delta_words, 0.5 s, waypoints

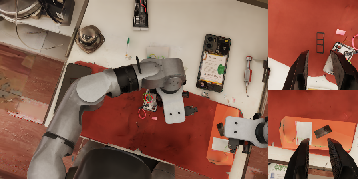R 249 857 51, -40 91 5, 15 1 99, 24. L 88 890 129, 3 96 -28, -99 -1 -14, 30. Camera 932, 0 98 19, 100 0 0

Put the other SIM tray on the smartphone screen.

R right 0 tipaway 0 L left 3 down 25 near 8 cw 1 close 10
